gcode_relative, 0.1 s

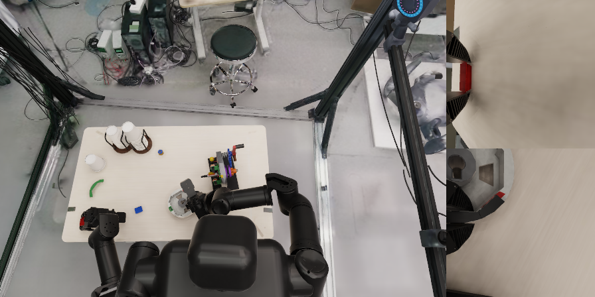R 320 146 18, 42 26 -87, 52 -86 0, 14. L 201 665 -3, -4 70 -71, -100 -6 -1, 34. Camera 48 -5 1288, 38 0 -93, 0 -100 -1

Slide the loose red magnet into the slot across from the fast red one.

T1 G91 G1 X0.0 Y0.0 Z0.0 A0.0 B0.0 C0.0 S0.0
T2 G91 G1 X-0.1 Y-1.0 Z5.3 A-0.4 B-1.0 C0.0 S0.0
